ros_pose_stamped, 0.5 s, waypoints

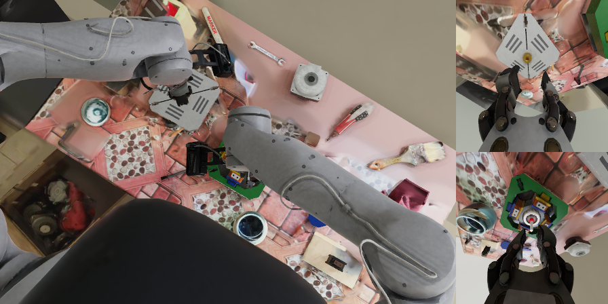R 332 50 100, 1 0 -100, 84 55 1, 23. L 383 254 101, 2 0 -100, -67 -74 -1, 40. Camera 198 8 1078, 13 8 -99, 54 -84 0
right_pose: {position: {x: 0.3322, y: 0.0504, z: 0.0998}, orientation: {x: 0.476, y: 0.879, z: 0.002, w: 0.003}}
right_gripper: {position: 0.0229}
left_pose: {position: {x: 0.3829, y: 0.2536, z: 0.1008}, orientation: {x: -0.933, y: 0.360, z: -0.009, w: 0.001}}
left_gripper: {position: 0.0401}

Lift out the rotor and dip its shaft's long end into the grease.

right_pose: {position: {x: 0.3316, y: 0.0498, z: 0.0834}, orientation: {x: 0.480, y: 0.877, z: -0.001, w: -0.001}}
right_gripper: {position: 0.0000}
left_gripper: {position: 0.0413}
